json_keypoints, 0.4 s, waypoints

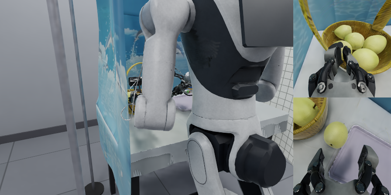R 450 -86 79, 66 24 -71, 46 -87 14, 88. L 437 178 108, 98 -10 -15, -10 -99 -1, 0. Camera -563 546 507, 85 -38 -35, -41 -91 0
{"right": {"points": [371.0, -114.2, 165.1, 424.9, -38.7, 71.8, 475.1, -133.1, 86.9]}, "left": {"points": [319.1, 189.2, 126.9, 436.1, 167.6, 108.3, 438.1, 187.5, 108.5]}}

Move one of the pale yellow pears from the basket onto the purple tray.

{"right": {"points": [343.8, -80.2, 156.9, 421.8, -9.5, 76.2, 441.9, -120.6, 77.3]}, "left": {"points": [318.2, 189.5, 124.8, 435.1, 168.0, 105.4, 437.0, 187.9, 105.5]}}
